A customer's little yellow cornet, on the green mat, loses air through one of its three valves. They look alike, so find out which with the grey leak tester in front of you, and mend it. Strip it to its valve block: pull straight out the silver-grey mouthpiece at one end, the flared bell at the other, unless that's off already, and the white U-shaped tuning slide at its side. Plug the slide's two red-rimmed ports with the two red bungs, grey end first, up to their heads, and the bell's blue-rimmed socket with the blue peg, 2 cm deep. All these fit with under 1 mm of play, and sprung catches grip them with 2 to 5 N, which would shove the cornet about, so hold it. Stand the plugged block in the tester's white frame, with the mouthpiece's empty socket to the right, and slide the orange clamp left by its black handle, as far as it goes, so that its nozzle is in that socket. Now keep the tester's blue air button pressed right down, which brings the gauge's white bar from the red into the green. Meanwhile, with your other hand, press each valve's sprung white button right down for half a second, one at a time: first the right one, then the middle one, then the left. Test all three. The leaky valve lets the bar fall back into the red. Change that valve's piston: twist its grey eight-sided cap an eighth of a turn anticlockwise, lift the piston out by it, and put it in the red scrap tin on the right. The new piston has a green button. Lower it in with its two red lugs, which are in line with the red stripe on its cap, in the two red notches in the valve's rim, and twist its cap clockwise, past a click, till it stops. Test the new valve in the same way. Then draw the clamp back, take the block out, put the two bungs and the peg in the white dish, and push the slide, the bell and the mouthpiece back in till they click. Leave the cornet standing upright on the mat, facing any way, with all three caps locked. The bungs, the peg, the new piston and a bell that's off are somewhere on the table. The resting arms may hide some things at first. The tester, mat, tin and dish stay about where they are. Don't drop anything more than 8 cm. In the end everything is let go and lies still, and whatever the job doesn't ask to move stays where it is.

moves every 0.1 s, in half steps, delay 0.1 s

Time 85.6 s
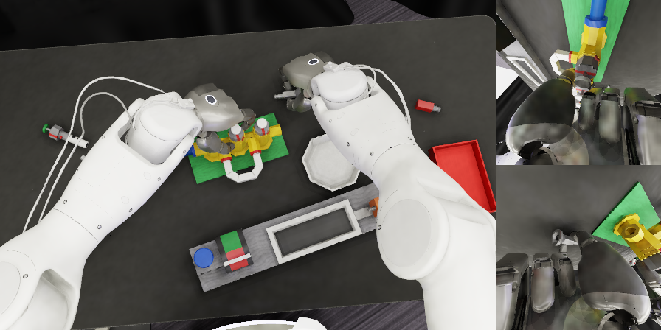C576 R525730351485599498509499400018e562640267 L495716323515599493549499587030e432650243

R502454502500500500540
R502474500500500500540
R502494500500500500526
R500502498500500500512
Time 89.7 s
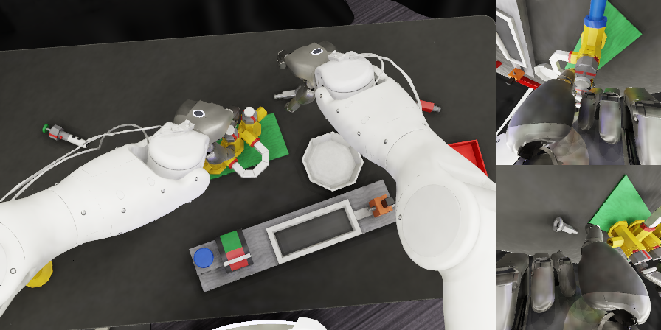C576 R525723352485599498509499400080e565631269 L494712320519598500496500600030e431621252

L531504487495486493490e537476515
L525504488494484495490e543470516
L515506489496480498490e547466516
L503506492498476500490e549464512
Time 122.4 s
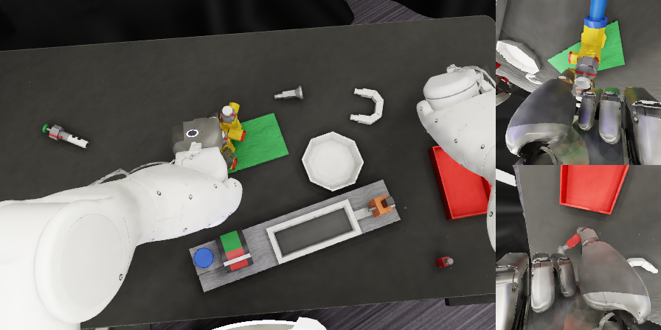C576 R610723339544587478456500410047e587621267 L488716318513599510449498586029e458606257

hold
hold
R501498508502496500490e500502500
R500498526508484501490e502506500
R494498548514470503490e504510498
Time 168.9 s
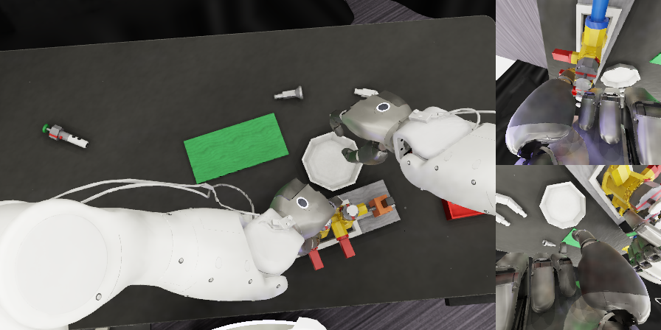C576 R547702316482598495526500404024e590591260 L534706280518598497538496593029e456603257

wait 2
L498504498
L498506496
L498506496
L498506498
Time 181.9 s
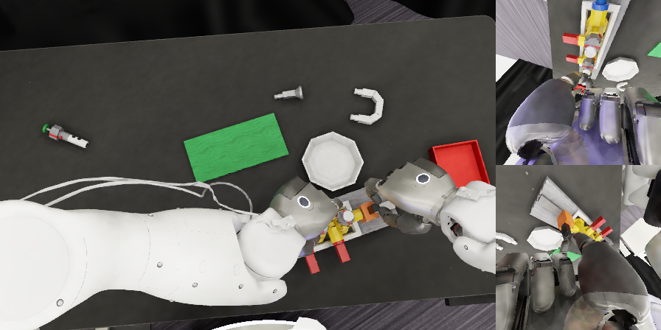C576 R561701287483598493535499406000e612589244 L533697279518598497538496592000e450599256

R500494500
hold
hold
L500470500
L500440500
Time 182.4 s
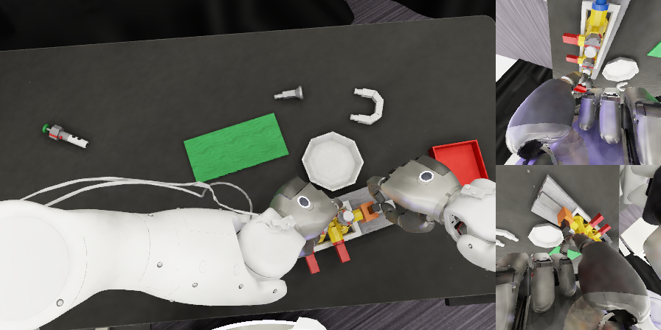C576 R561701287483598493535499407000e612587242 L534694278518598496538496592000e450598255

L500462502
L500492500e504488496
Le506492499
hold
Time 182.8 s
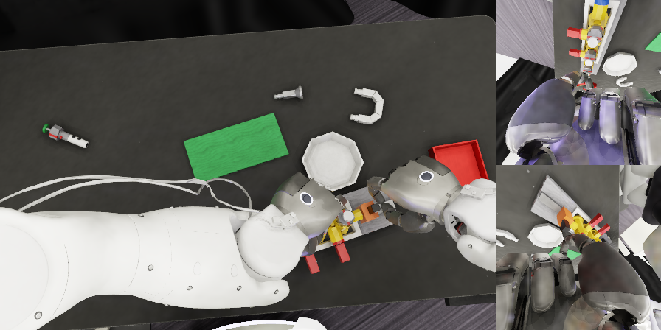C576 R561701287483598493535499407000e612587242 L534689278518598497538496592000e448594254

hold
L484506505498498498500e488500499
L441522511497494494500e458504494
L392538513495488488500e425508485
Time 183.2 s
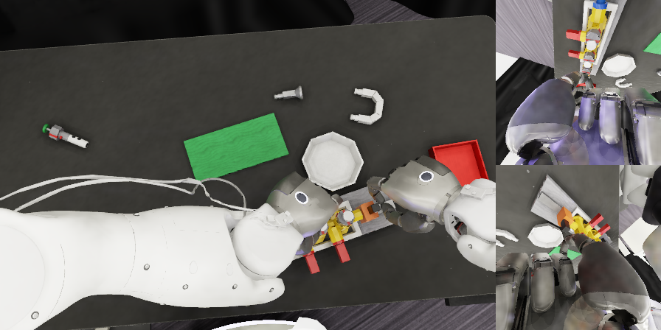C576 R561701287483598493535499407000e612587242 L530691279520598496537496593000e445594253

L360546498491484483500e402510473
L348546475490482479500e389514460
L356538451488480475500e392518450
L381526435490482475500e404518445
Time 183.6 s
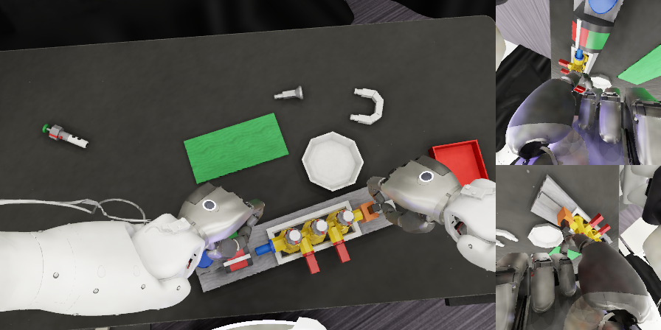C576 R561701287483598493535499407000e612587242 L496702274537593492523499597000e424597246

L415514438494484477500e428516451
L453506460495490486500e458510470
L485502487e485504489
hold
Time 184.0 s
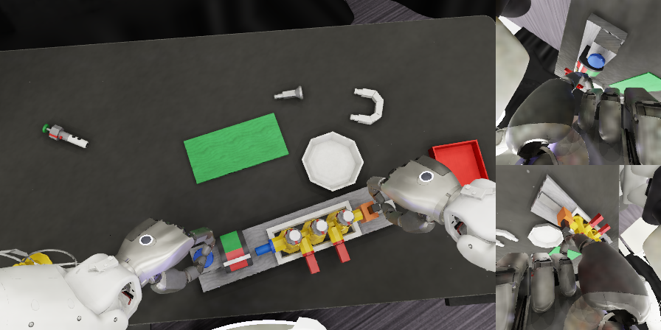C576 R561701287483598493535499407000e612587242 L484704265547588492516500599000e412599239

hold
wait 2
L498514500e500512504
L492540497500504500500e501534510
L493544493e501538510
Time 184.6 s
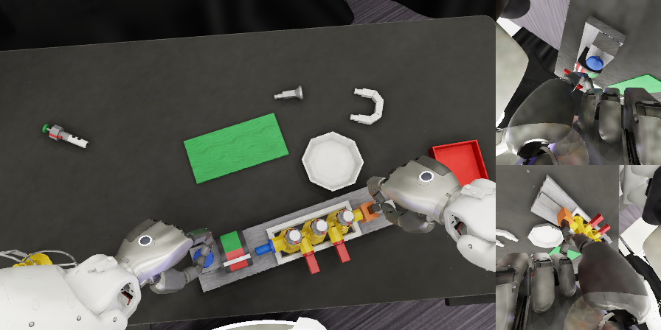C576 R561701287483598493535499407000e612587242 L483708264547588492517500599000e412602239

L499522494e502520504
L500504500
hold
hold
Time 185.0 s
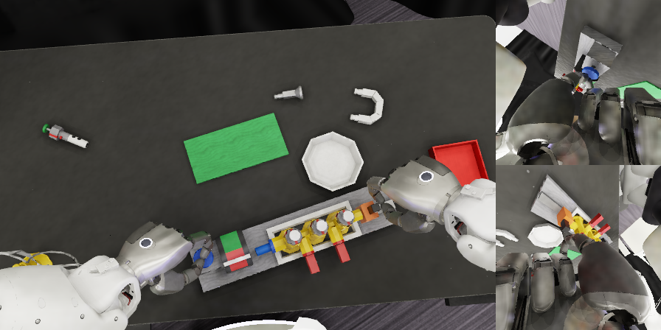C576 R561701287483598493535499407000e612587242 L483711264547588491518500598000e412605240

hold
L500504500
L500506500
L500508500
L500508500e481520486
L502506498e476522482
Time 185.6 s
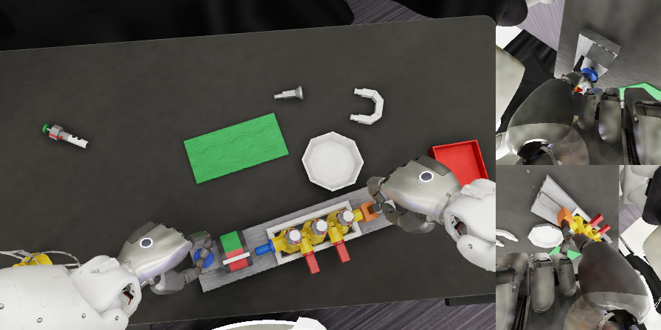C576 R561701287483598493535499407000e612587242 L483712264547588491518500598000e411607240

L498508500
L498508500
L500508500
L500506500e489514489
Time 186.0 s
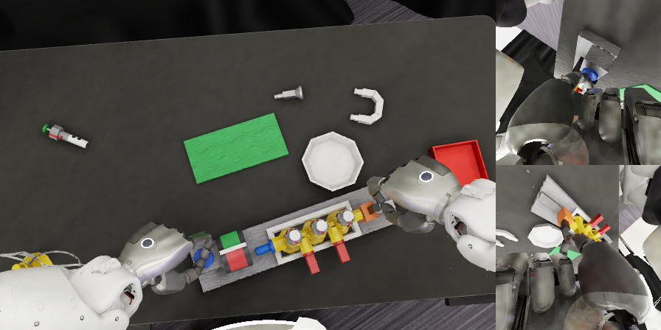C576 R561701287483598493535499407000e612587242 L483714264547588491518500598000e409610238

L500504500e485514487
L498506500
L498506500
L498504500
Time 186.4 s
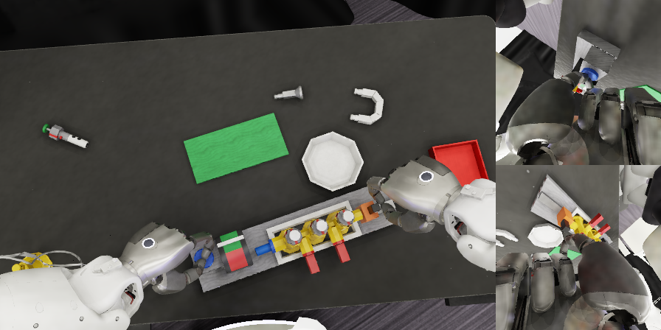C576 R561701287483598493535499407000e612587242 L483715264548587491518500598000e408612237

L498504498
L500506498e491512491
L500506500e489512489
L500500500500500500500
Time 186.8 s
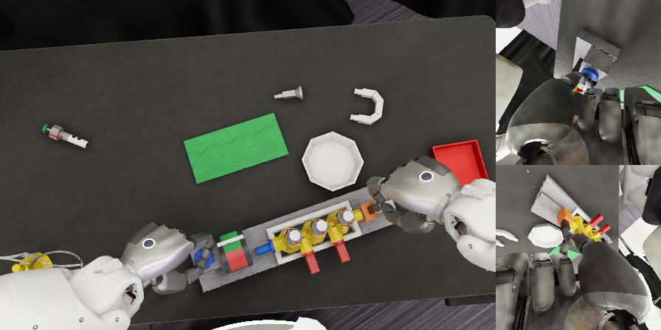C576 R561701287483598493535499407000e612587242 L483715264548587492518500598000e407613236

L500500500
hold
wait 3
L500504500
hold
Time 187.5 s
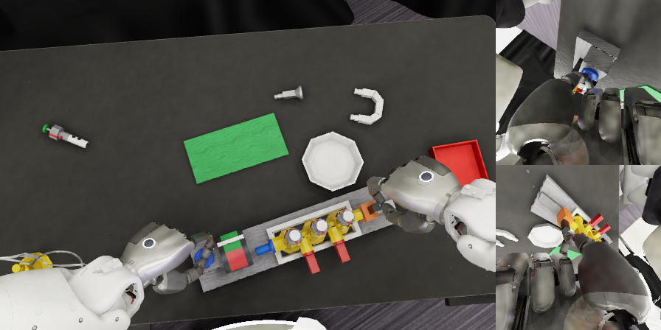C576 R561701287483598493535499407000e612587243 L483715264548587492518499598000e406613235

hold
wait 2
R488494501504488498500e490494505
R460476496510454495500e464476517
R437464484517422489500e438458525
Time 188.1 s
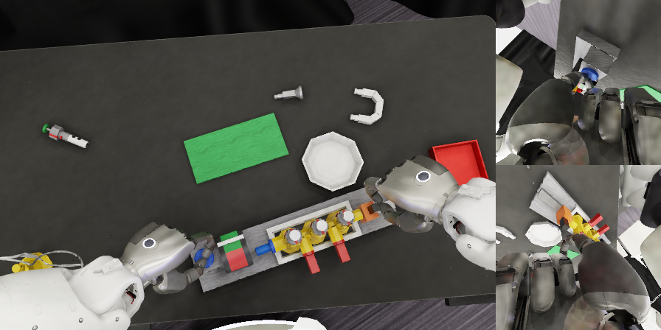C576 R557698286486599494550502414000e608584244 L483715264548587492518499598000e406614235

R438466470518408483500e423454525
R453476464512414481500e426460518
R474486474505444486500e451474510
R493494489503480494500e480490502
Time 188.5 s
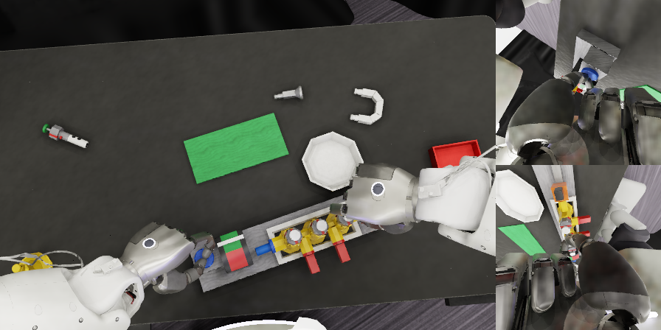C576 R547693280499600498588500453000e596577248 L483715264548587492518499598000e406614235

hold
hold
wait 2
R501514506e499512512
R503542514500498500500e495534530
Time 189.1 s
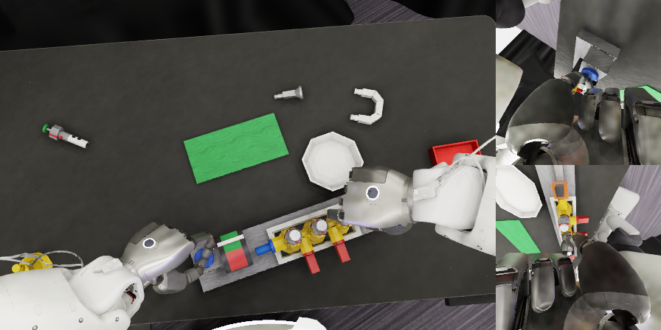C576 R547694280501600499591499458000e594578249 L483715264548587492518499598000e406614235

R503546510e495538530
R502522502e499518514
hold
hold
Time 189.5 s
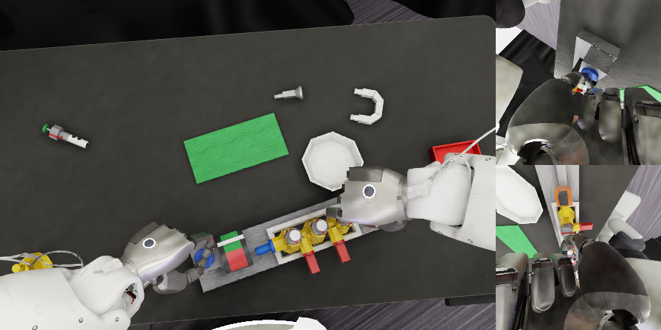C576 R548700281501600499591499459000e593582253 L483715264548587492518499598000e406614235

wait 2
R500502500
R500506500
R500508500
R500508500
R500506500
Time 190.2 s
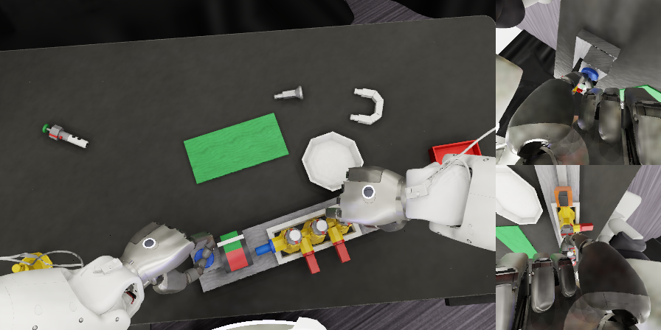C576 R548701281500600499591499459000e593583253 L483715264548587492518499598000e406614235

R500506500
R500508500
R500508500
R500506500
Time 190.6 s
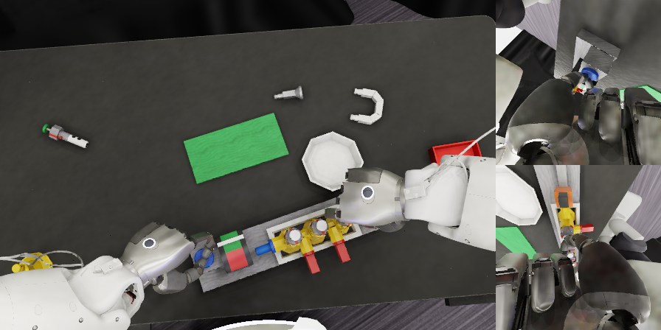C576 R548703281500600499591499459000e593584254 L483715264548587492518499598000e406614235

R500504500e510508501
R500504500e510508501
R500506500
R500504500
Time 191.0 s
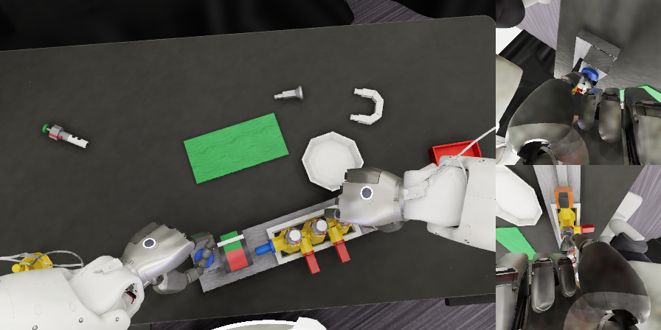C576 R547704281500600499591499459000e594585254 L483715264548587492518499598000e406614235

R500504500
R500504500
R500504500
R500504500
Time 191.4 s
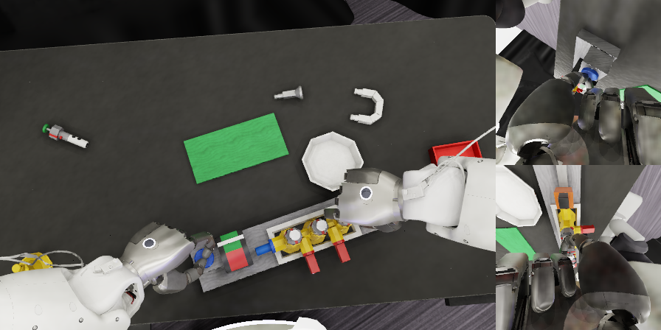C576 R547704282500600499591500459000e594585255 L483715264548587492518499598000e406614235

R500500500
hold
R500500500
R502498498
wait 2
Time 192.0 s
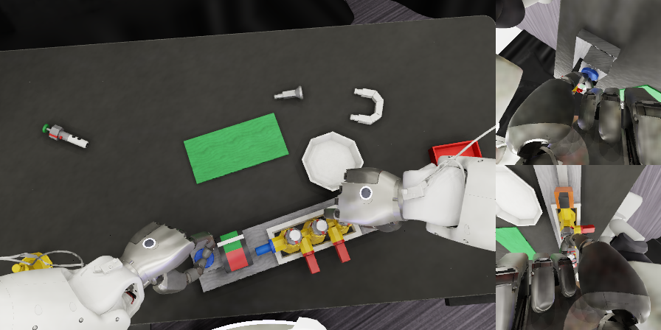C576 R547704282500600499591499459000e594585254 L483715264548587492518499598000e406614235

R500502500
hold
hold
hold
hold
hold
hold
R500502500
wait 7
R502478500
R502454498
R500470500
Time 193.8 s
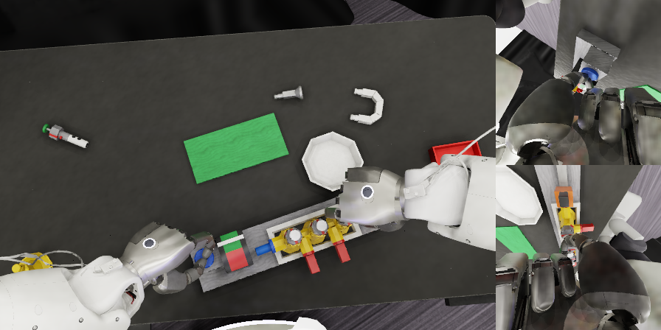C576 R548699281501600499591499459000e595583253 L483715264548587492518499598000e406614235

R500494500
hold
hold
R474500494e487500507
R428502476e464498517
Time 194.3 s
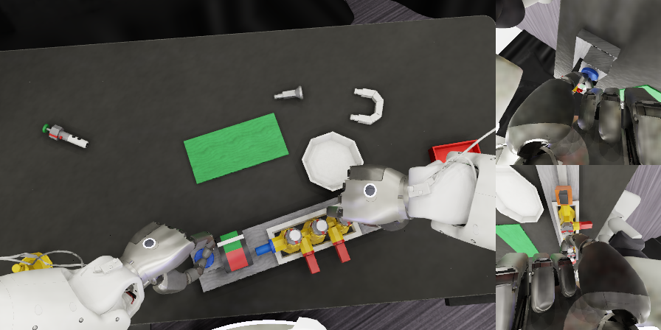C576 R545698281500600499591499459000e594581252 L483715264548587492518499598000e406614235

R424504469e460500519
R467504483e481500508
R494502497
hold
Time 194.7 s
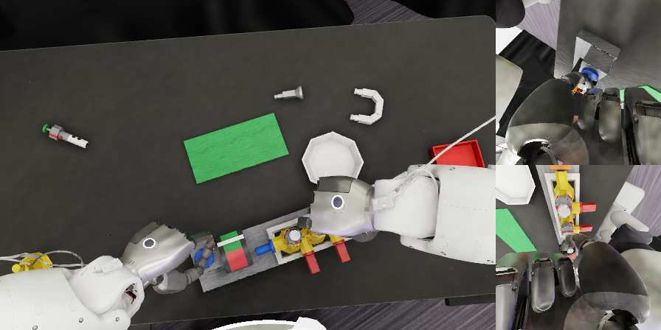C576 R536699277500600499591499459000e589582255 L483715264548587492518499598000e406614235

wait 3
R500510500e499508506
R500530500e496524518
R500534500e496528518
R500516498e497514510
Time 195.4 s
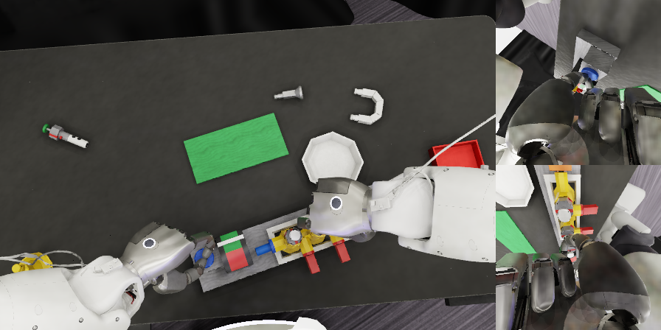C576 R536704277501600499591499459000e589584256 L483715264548587492518499598000e406614236

hold
hold
hold
hold
R500502500
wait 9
R500478498
R500454498
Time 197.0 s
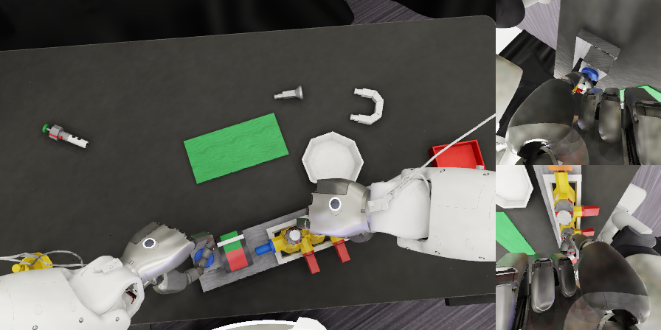C576 R536702277500600499591499459000e589584256 L483715264548587492518499598000e406614236

R500470500
R500494502
hold
hold
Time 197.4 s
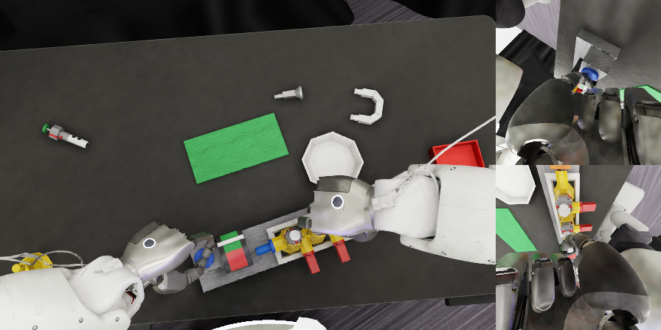C576 R536698277500600499591499459000e588581255 L483715264548587492518499598000e406614236

R475500492e490502505
R430502476e467506515
R426504469e462506517
R467502483e483504509
R494500497
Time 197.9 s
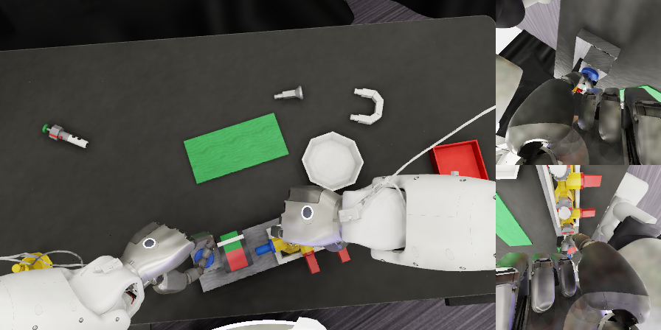C576 R524699273501600499591499459000e584582257 L483715264548587492518499598000e406614236

hold
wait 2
R500512500e499510506
R500532500e496526518
R500534500e494528518
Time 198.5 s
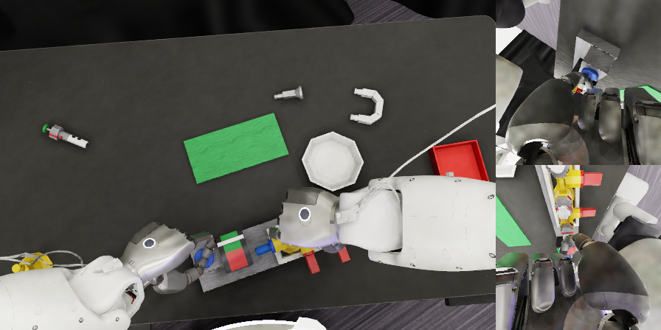C576 R524702273501600499591499459000e584584258 L483715264548587492518499598000e406614236

R500516500e497514508
hold
hold
hold
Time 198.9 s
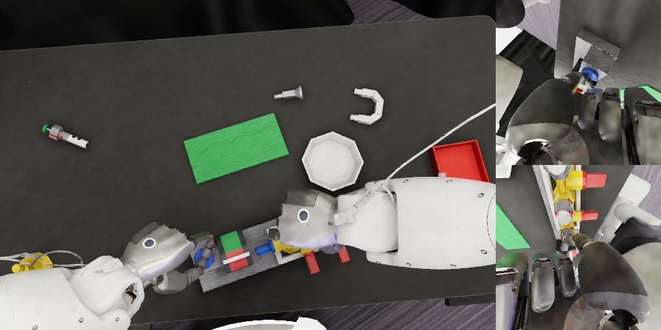C576 R524704273500600499591499459000e583586259 L483715264548587492518499598000e406614236

hold
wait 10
R500478500
R500454500
R500450500
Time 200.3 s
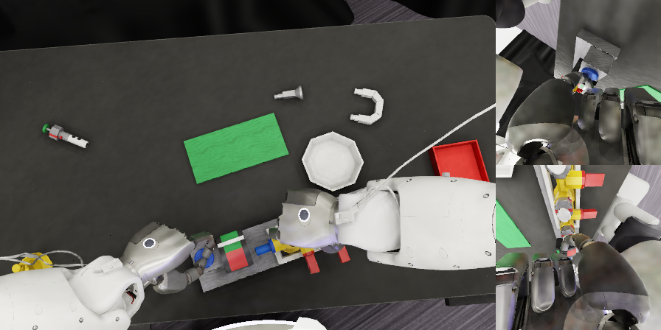C576 R524699273501600499591499459000e585583257 L483715264548587492518499598000e406614236

R500454500
R500474500
R500494500
hold
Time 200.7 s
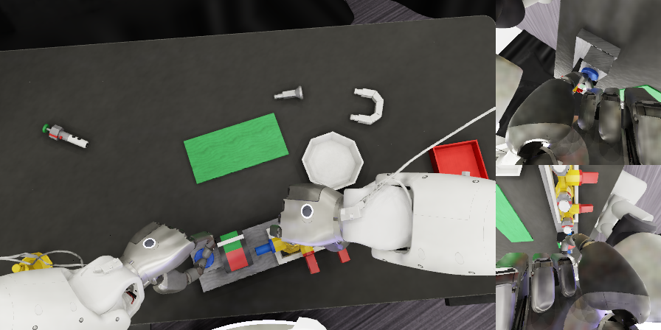C576 R524693273500600499591499459000e586578253 L483715264548587492518499598000e406613235

hold
L498480500
L498456500
L498448502
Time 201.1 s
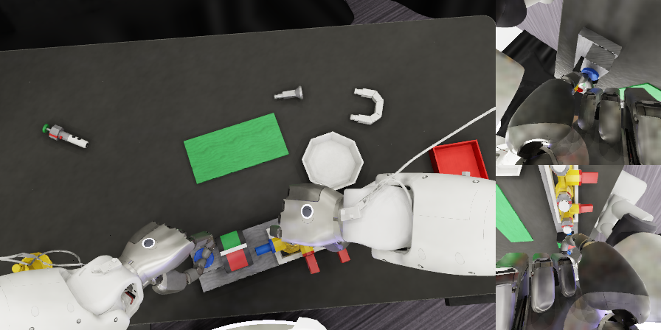C576 R524693273500600499591499459000e586578253 L483711264548587491518500598000e405610234

L500448502
L500472502
L500494502
hold
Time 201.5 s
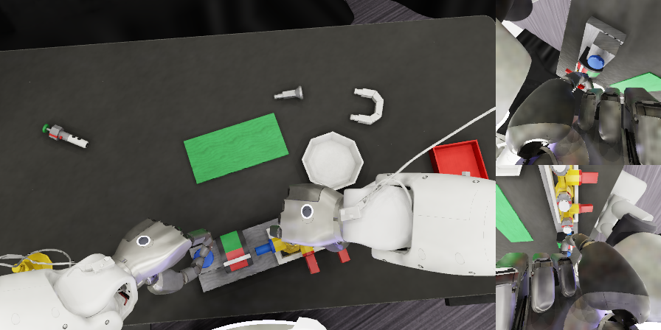C576 R524693273500600499591499459000e588579253 L483704264548587492518500598000e403606231

hold
R510494519495518506500e527506494
R535482555487562513500e578520479
R560478572478590518500e612534462
R552486549480570516500e588532464
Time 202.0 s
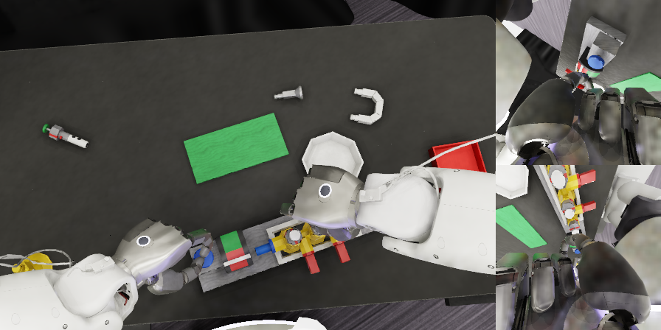C576 R531690282490599491567500426000e597582250 L483704264548587492518500598000e403606231

R523494518491528507500e536514483
R504498502
hold
hold
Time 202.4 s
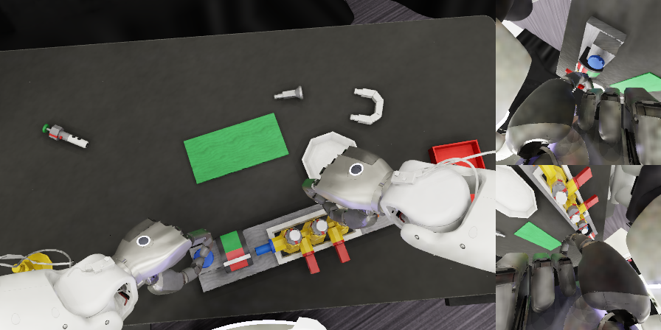C576 R534689285485598489558499418000e606585247 L483704264548587492518500598000e403605231

hold
L500500502498498500500e502500502
L505502510496494502500e509498511
L514504519494490501500e518498522
L520504526490486501500e527496531
L526504528486482503500e535494535
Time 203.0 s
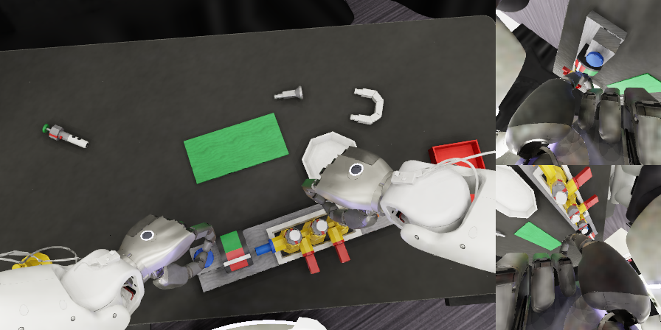C576 R534689285485598489557499418000e606585247 L486705268548587491510505599000e407605235

L532506529484480505500e543494540
L538508525482478504500e550494543
L542508520480478504500e555496541
L545510510479478506500e557496539
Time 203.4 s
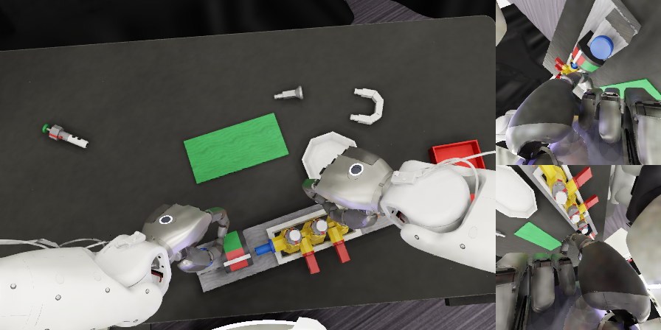C576 R534689285485598489557499418000e606585247 L493706273547587486492519598000e417604244

L548512500477478506500e559498537
L549512494477480506500e557498531
L545510488479482506500e556498527
L540508481479484506500e550498522
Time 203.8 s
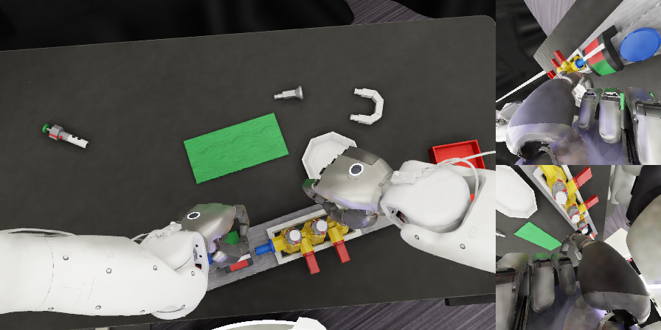C576 R534689285485598489557499418000e606585247 L503709272545587479476535591000e429603250

L534506481484488505500e541500516
L525506484488492503500e531500511
L515504489492494503500e519500508
L507502495e508502503
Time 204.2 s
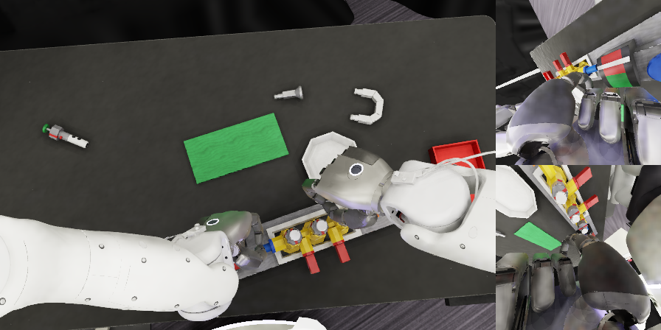C576 R534689285485598489557499418000e606585247 L509710269544586474468542585000e436603253

hold
hold
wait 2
L500512498e500512502
L497534494500502500500e498532504
